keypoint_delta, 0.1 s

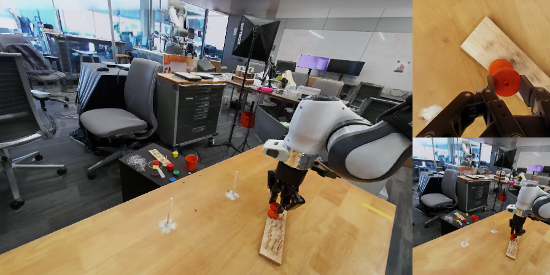R 273 408 403, 1 100 1, 26 1 -96, 36. Camera 466, 6 44 90, 99 -12 0

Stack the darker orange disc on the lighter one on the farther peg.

R500501502509500466490500536
